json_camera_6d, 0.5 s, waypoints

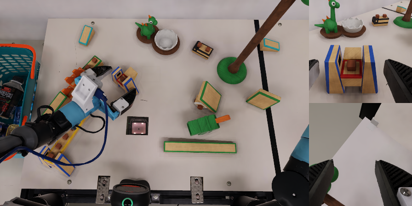R 370 -54 382, 53 -85 0, 58 36 73, 57. L -105 -66 662, 65 -55 52, 73 66 -20, 93. Camera 690, 0 -28 -96
{"right": {"position": [0.370, -0.054, 0.382], "rotation": [0.623, 0.385, -0.681, 0.577, 0.362, 0.732], "gripper": 0.057}, "left": {"position": [-0.105, -0.066, 0.662], "rotation": [0.233, -0.509, -0.828, 0.725, 0.658, -0.201], "gripper": 0.093}}

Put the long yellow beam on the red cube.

{"right": {"position": [0.309, -0.054, 0.396], "rotation": [0.596, 0.185, -0.782, 0.746, 0.232, 0.624], "gripper": 0.054}, "left": {"position": [-0.157, -0.062, 0.621], "rotation": [0.263, -0.455, -0.851, 0.779, 0.620, -0.091], "gripper": 0.057}}
